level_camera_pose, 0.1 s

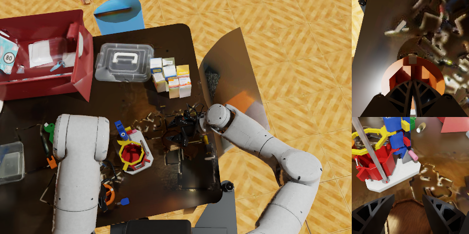R -36 1089 378, -76 65 3, 7 4 100, 43. L -307 1150 137, 0 100 0, -54 0 84, 5. Camera 1194, -1 92 38, 100 1 0
R491772345424565503507504600043 L423788284500600500446500584005

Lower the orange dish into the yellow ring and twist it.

L423787285500600499446500584000
